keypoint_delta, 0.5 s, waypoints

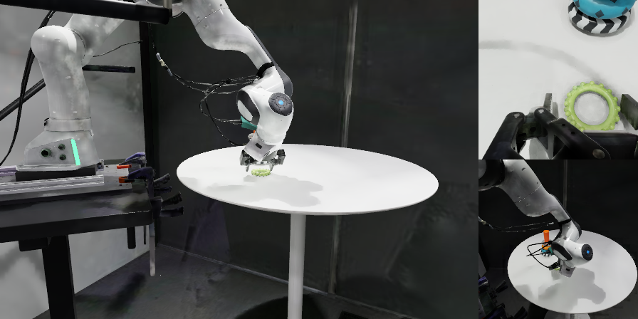R 68 325 1243, -13 70 70, 99 2 17, 81. Camera 345, 0 23 97, 100 0 0

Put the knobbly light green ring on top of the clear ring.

R503505502502504501512501499
